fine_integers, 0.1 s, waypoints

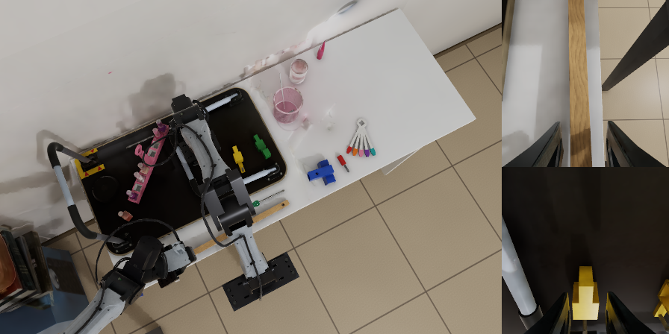R 388 -262 57, -11 0 -99, -5 -100 0, 30. L 153 -83 46, 0 -60 -80, -100 0 0, 36. Camera 15 -224 1249, 23 -12 -97, -45 -89 0
38848,-26158,5722,-31347,714,1746,3022,15323,-8292,4635,18514,-18516,6122,3599

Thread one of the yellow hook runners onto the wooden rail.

38748,-26088,4056,-31380,614,1676,3024,15584,-9031,3550,18658,-18403,6279,3640
